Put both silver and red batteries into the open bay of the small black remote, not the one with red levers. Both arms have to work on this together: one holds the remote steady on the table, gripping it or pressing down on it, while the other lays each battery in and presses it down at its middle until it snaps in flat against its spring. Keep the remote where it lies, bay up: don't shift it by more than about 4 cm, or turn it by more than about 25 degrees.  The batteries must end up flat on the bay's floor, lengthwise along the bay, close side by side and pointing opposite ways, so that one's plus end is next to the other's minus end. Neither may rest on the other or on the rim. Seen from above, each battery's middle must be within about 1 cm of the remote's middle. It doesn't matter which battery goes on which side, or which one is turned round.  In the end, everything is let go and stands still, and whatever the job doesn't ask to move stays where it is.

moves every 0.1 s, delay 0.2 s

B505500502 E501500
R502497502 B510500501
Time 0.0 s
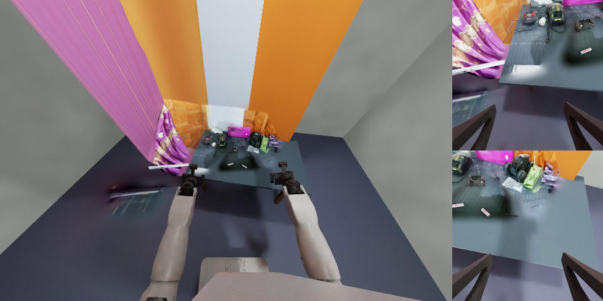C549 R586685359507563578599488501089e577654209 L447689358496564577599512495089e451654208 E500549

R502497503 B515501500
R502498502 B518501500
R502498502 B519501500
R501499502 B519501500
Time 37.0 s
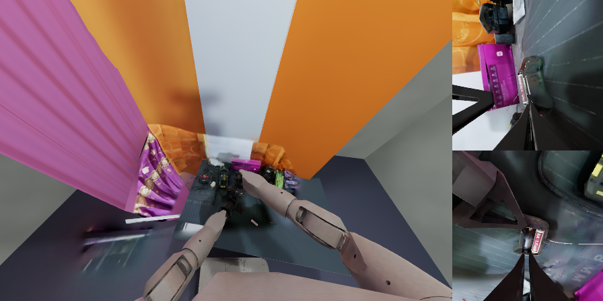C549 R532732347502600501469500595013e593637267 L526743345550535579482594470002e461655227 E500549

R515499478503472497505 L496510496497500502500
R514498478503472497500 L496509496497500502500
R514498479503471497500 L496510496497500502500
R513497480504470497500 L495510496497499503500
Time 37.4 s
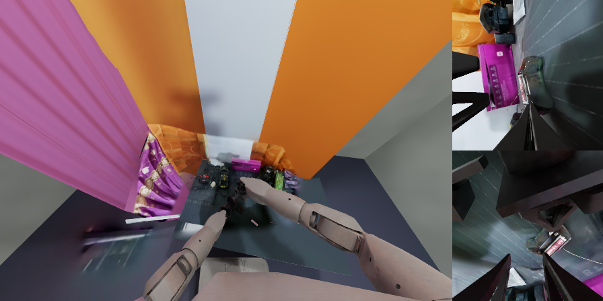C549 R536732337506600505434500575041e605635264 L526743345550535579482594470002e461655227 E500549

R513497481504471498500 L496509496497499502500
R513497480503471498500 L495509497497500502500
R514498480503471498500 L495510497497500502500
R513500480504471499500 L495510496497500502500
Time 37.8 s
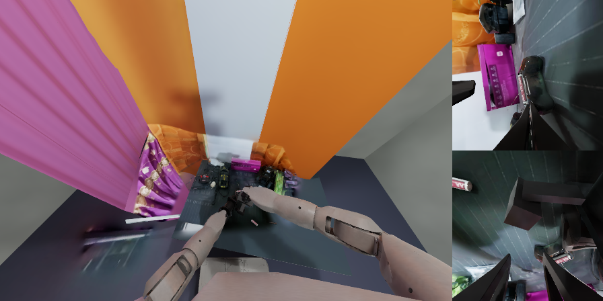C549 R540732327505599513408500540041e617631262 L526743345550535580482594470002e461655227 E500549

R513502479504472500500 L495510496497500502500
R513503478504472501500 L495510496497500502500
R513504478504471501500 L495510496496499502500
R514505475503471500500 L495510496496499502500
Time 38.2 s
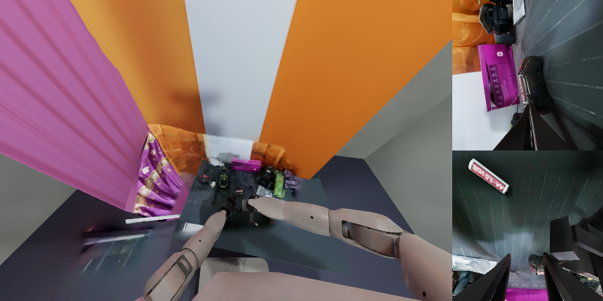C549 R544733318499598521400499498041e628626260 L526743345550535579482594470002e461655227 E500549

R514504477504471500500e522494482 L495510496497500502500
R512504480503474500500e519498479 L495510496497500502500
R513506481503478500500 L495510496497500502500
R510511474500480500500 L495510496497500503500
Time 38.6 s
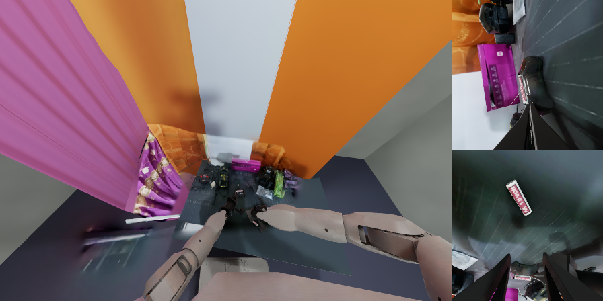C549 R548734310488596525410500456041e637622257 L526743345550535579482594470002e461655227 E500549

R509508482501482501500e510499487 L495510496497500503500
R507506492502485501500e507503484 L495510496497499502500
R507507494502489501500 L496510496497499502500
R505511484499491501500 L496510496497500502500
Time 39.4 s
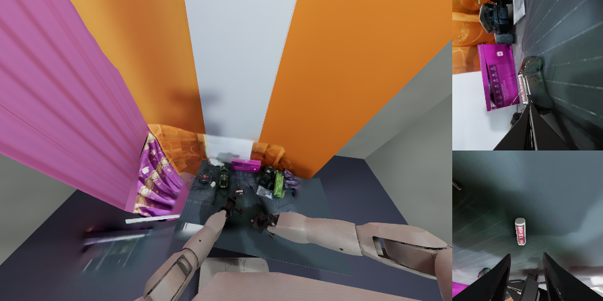C549 R552740299475594522436501424041e643621249 L526743345550535580482594470002e461655227 E500549

R502502497 L495510496496499502500
L496510496496499502500
L495510496497500502500
L495510496497500502500
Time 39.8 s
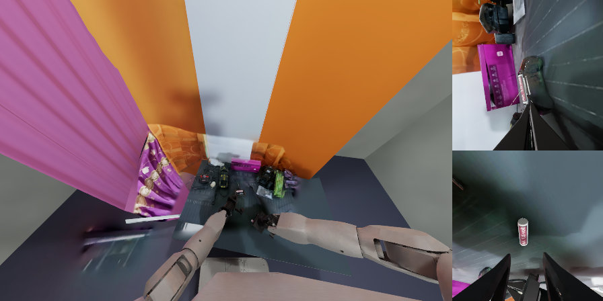C549 R553740298475594522436501423041e643622248 L526743345550535580482594470002e461655227 E500549

L495510496497500502500
L495510496497500502500
L494510496497500503500
L495510496497500503500
L495510496497500502500
R502504500 L496510496496499502500
R503508501 L496510496497500502500
R503512502 L495510496497500502500
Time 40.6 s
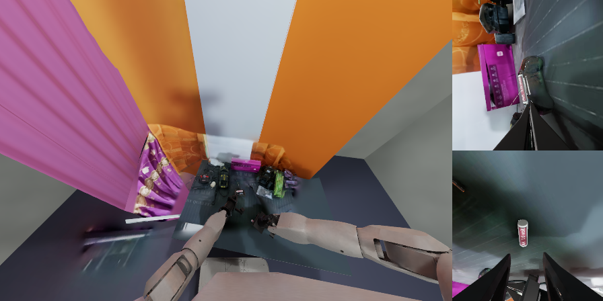C549 R553741298475594522436501423041e643622248 L526743345550535580482594470002e461655227 E500549

R502513501500501501500 L495510496497500502500
R499510499 L495510496497500502500
R496509498 L495510496497500503500
R496508498 L495510496497500503500
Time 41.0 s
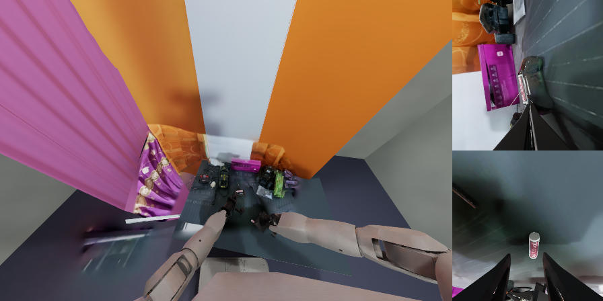C549 R557745299477595522435501424041e643623248 L526743345550535580482594470002e461655227 E500549

R497508500 L495510496496499502500
R497507499 L496510496496499502500
R497506499500499500491 L496510496497500502500
R496506498500499500491 L495510496497500502500
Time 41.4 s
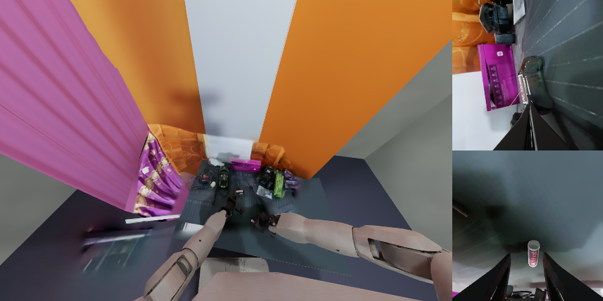C549 R557748299476595521434501424041e641624248 L526743345550535580482594470002e461655227 E500549

R496504499500500501470e496505496 L495510496497500502500
R496502499500500501476e498504495 L495510496497500502500
R497501498500500500489 L495510496497500503500
R498501499 L495510496497500503500
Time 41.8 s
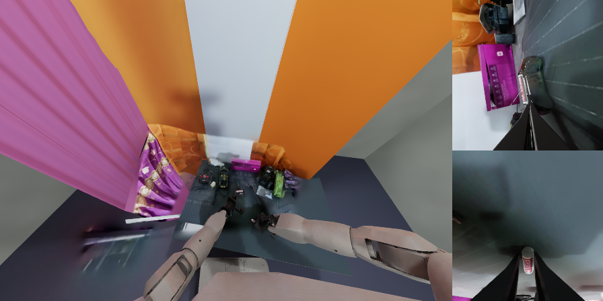C549 R557750299476595521435500424016e640625247 L526743345550535580482594470002e461655227 E500549

R498501499 L495510496496500502500
R498500499 L495510496496499502500
R497500499500500500504 L496510496497500502500
R497501499 L496510496497500502500
R497501498 L495510496497500502500
R497501498 L495510496497500502500
R498501498 L495510496497500503500
R498501498 L495510496497500503500
R498501498 L495510496496499502500
R498501499 L495510496496499502500
R498500499 L496510496497500502500
L495511495497500502500
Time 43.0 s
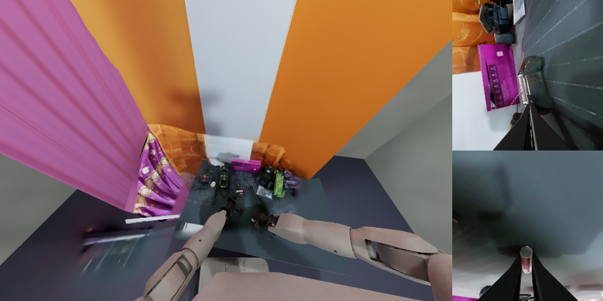C549 R557750299476595521435500424013e640626247 L526743345550535580482594470002e461655227 E500549

L495510496497500502500
L495510496497500503500
L495511496497500503500
R499496502500503500500 L495511496496499502500
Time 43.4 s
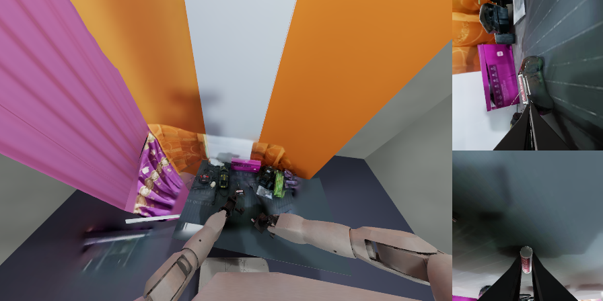C549 R556750299476595521435500424013e640626247 L526743345550535580482594470002e461655227 E500549

R498491504499507500500 L495510496496499502500
R496484508499513499500 L494510496497500502500
R495479512499516499500 L495510496497500502500
R491477515498521500500 L495510496497500502500
R491478515497525499500 L495510496497500502500
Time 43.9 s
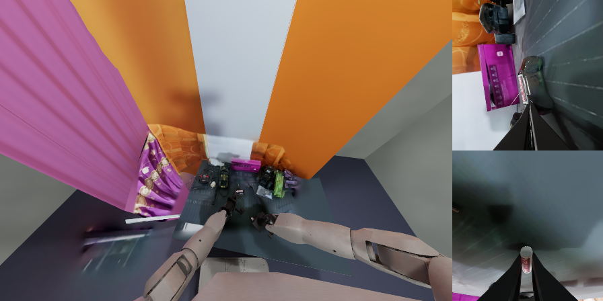C549 R555746301480595523425500434013e639627245 L526743345550535580482594470002e461655227 E500549

R488482516496527499500 L495510496497500503500
R482486516495527501500 L495510496496500503500
R479487518496527502500 L495510496496499502500
R481488521496528501500 L496510495497499502500
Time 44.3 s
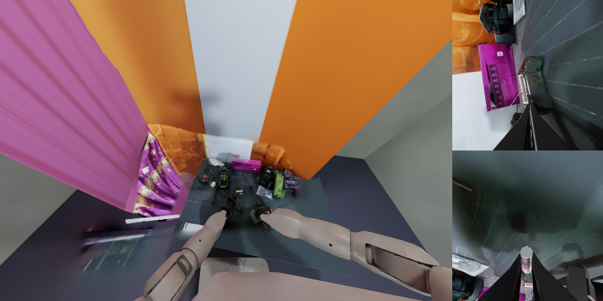C549 R554737309492597524406501466013e635631242 L526743345550535580482594470002e461655227 E500549

R484488522496529500500 L496511495497500502500
R483487522497529501500 L494511495497500502500
R481489523497529502500 L494511495497500502500
R481492523496529502500 L495511495497500502500
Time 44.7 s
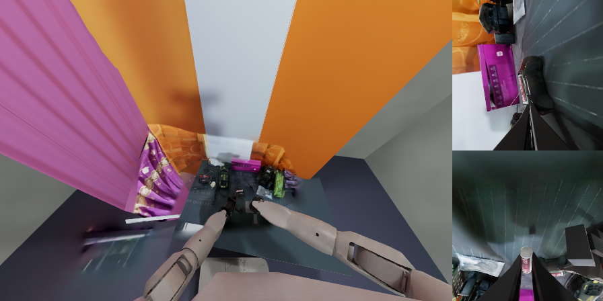C549 R548732318502598519400501507013e624639242 L526743345550535580482594470002e461655227 E500549

R482496525497529502500 L495510495497500502500
R481497526498529503500 L495510495497500502500
R481499526497530504500 L496510495497500502500
R481499527497530504500 L496510495496500502500
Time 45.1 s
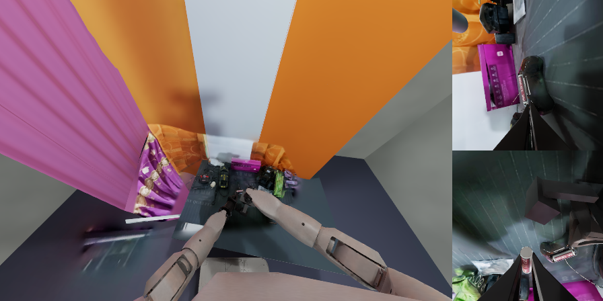C549 R543729327507599513412500547013e610644244 L526743345550535580482594470002e461655227 E500549

R481499527497529504500 L496510495496500502500
R481498527497529504500 L496510495497500502500
R483497527498527503500 L496510495497500502500
R485498525499525502500 L496510495497500502500
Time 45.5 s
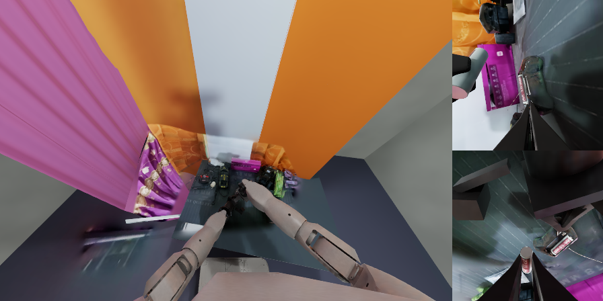C549 R537731336506600505440500580013e595647248 L526743345550535580482594470002e461655227 E500549

R487503519499521502500 L496511495497500502500
R490508514499519503500 L496510495497500502500
R494512509499516503500 L495510495497500502500
R497513507499513502500 L495511495496500502500
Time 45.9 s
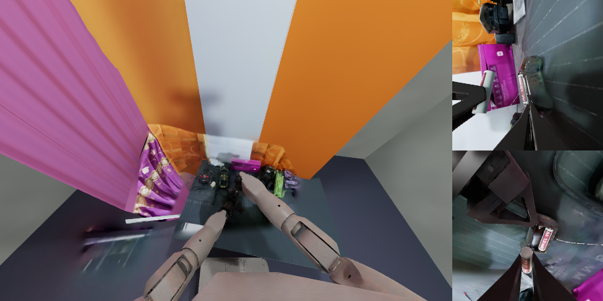C549 R532732344504600501470500595013e582646253 L526743345550535580482594470002e461655227 E500549

R499512504500509501500 L496510495496500502500
R498509504500507501500 L496510495497500503500
R499504504500505501500 L496510495497500502500
R499502504500504500500 L497510495497500502500
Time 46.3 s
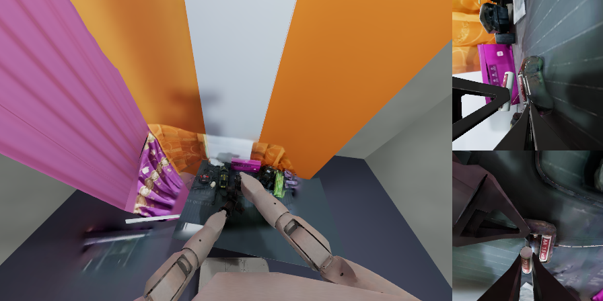C549 R531738346501600499485501599013e576646255 L526743345550535580482594470002e461655227 E500549

R500499504 L496510495497500502500
R500498505 L496510495497500502500
R501498504 L496510495497500502500
R501497505 L496511495497500502500
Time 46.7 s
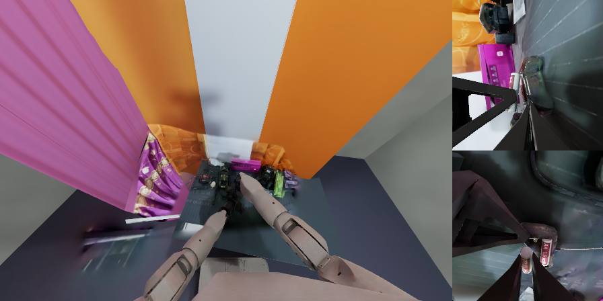C549 R531739345501600498489502599013e574645255 L526743345550535580482594470002e461655227 E500549

R501497505 L496511495497500502500
R501497504 L495511495496500502500
R501497504 L495510495496500502500
R501497504 L495511495496500503500
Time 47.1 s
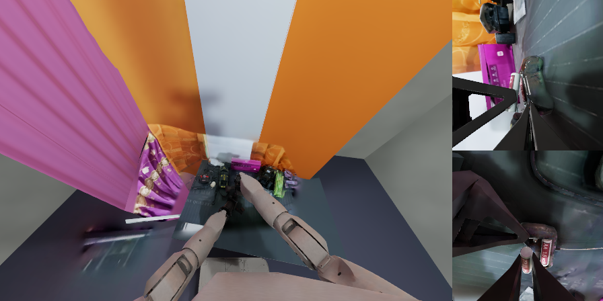C549 R531739346501600498489502599013e574645255 L526743345550534580482594471002e461655227 E500549

R501498504 L496511495497500503500
R501498504 L497510495497500502500
R501498504 L496510495496500502500
R501498504 L495511495496500502500
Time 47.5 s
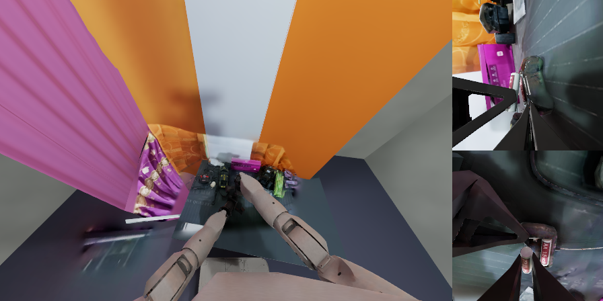C549 R531739346501600498489502599013e574645255 L526743345550535580482594470002e461655227 E500549

R501498503 L496511495497500502500
R501498502 L496511495497500502500
L495511495497500502500
L495511495496500503500
L495511495496500503500
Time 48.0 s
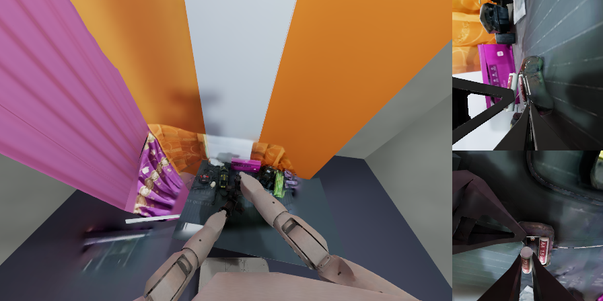C549 R531739346501600499490501599013e574645255 L526743345550534580482594470002e461655227 E500549

R500501502 L496511495496500502500
R499502502500502500500 L496511495497500502500
R499502503 L496511495497500502500
R497502502 L495511495497500503500
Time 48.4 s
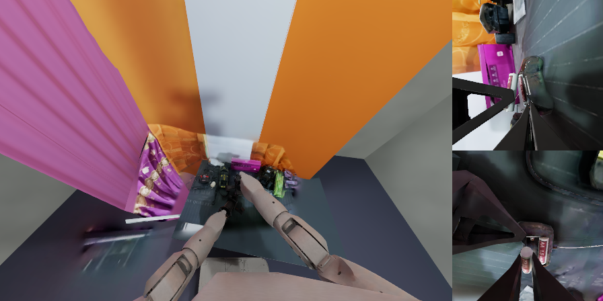C549 R531739347501600499490501600013e573645256 L526743345550535580482594470002e461655227 E500549

R497501501 L495511495496500503500
L496511495496500502500
L496511495496500502500
L496511495496500502500
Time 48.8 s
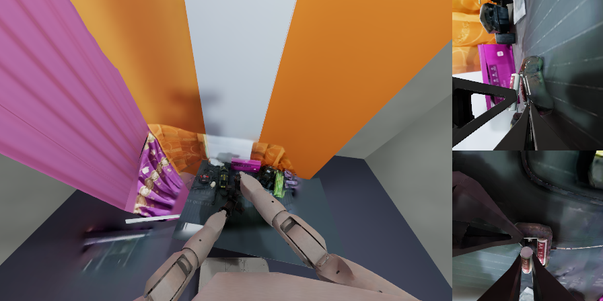C549 R531739347501600499492501600013e572645256 L526743345550534580482594470002e461655227 E500549

L495511495497499503500
L495511495497499503500
L495511494496500502500
L495511495496500502500
L495511495496500502500
L496511495496500502500
R500500501500501500500 L495511495497500502500
R500501502 L495510495497499502500
R500501502 L495510495496499503500
R499501502 L496511495496500502500
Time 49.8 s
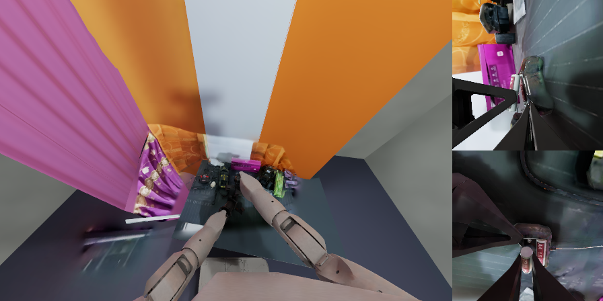C549 R530740348501600499492501600013e572645256 L526743345550534580482594471002e461655227 E500549

L496511495497500502500
L495511495497500502500
L495511495496500502500
L495511495496500502500
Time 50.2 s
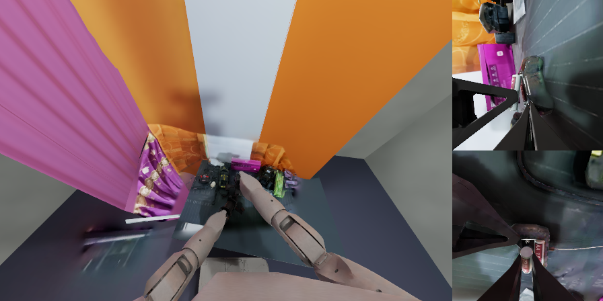C549 R530740348501600499493501600013e571644257 L526743345549535580482594470002e461655227 E500549

L495511495497500502500
L495511495497500502500
L495510495497500502500
L495510495496500503500
L495511495496500503500
L497510495497500502500
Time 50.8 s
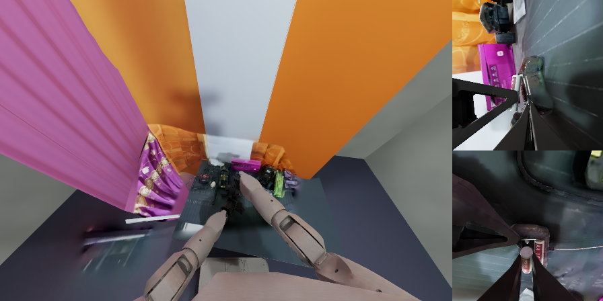C549 R530740348501600499493501600013e571644257 L526743345549534580482594470002e461655227 E500549

L497510495497500502500
L496511495497500502500
R500502500 L496511494496500502500
R501504500 L495511495496500502500
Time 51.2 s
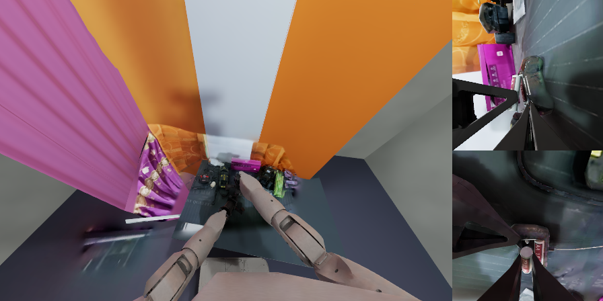C549 R530740348501600499493501600013e571644257 L526743345549535580482594470002e461655227 E500549

R500505500 L495511495496500502500
R499505500 L496510495497500502500
R503503501 L496510495497500502500
R507501500 L496511495497500502500
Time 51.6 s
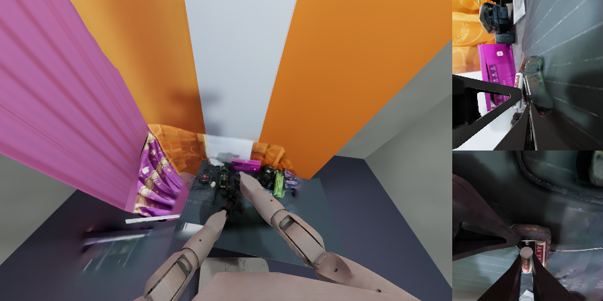C549 R531741348501600499493501600013e571644258 L526743345549535580482594470002e461655227 E500549

R511501500 L496510495497500502500
R511501499 L495510495496500502500
R511502500 L496510495496500502500
R511502500 L497510495497500502500
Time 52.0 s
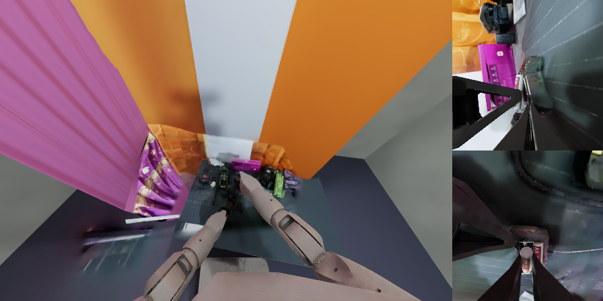C549 R531741349500600500493500600013e571644258 L526743345549534580482594470002e461655227 E500549

R503502499 L496511495497500502500
R496503498 L496511494497500502500
R497502498500500499514 L495511494497500502500
R501503498500500499508 L495511495496500502500
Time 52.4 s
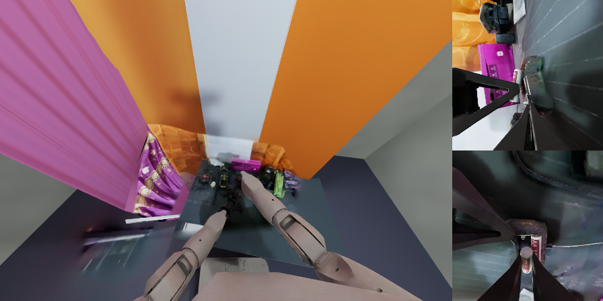C549 R533741350500600500493500600013e572644258 L526743345550535580482594470002e461655227 E500549

R502502499 L496510495496500502500
R502502499 L496511495497500503500
R501501499 L496511495497500502500
R501501499 L496510495496500502500
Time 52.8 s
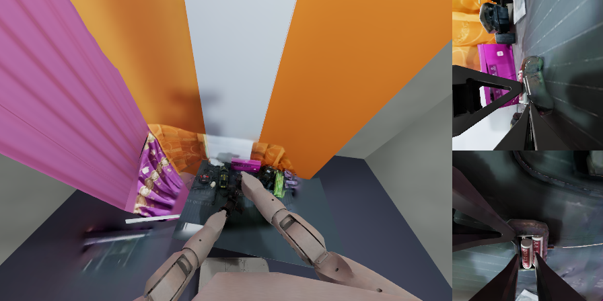C549 R533742349500600499493501600021e572644258 L526743345550535580482594470002e461655227 E500549

R501497499 L495511495496500502500
R501493499 L496511495497500502500
R499492500 L496510495497500502500
R498494501 L495511495496500503500
R501498500500500499488 L495511494496500503500
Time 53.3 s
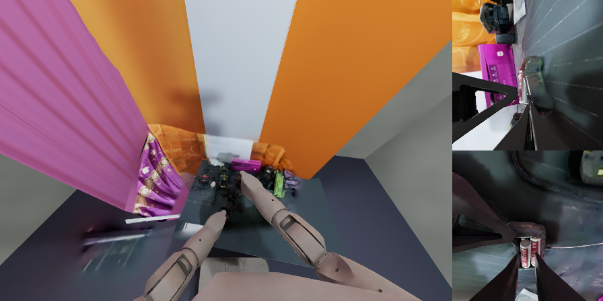C549 R531740350499600500493500600021e572644258 L526743345550534580482594470002e461655227 E500549

R502499499500500499488 L496510495497500502500
R502500498 L496510495497500502500
R502500499 L496510494497500502500
R503501499 L496511494497500502500
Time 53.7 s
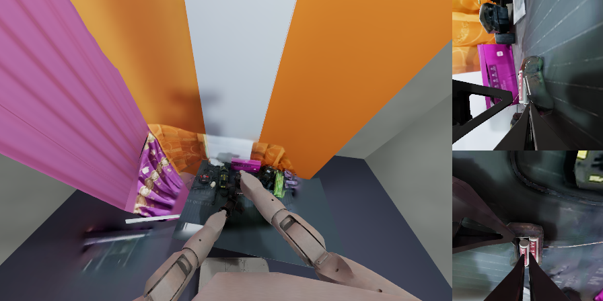C549 R530738350499600500493500600006e572644258 L526743345550535580482594470002e461655227 E500549

R503502498 L497511494497500502500
R503504498 L496510495497500502500
R503507497 L495511495496500502500
R503508497 L496511495496500502500
R502508497 L496510494497500502500
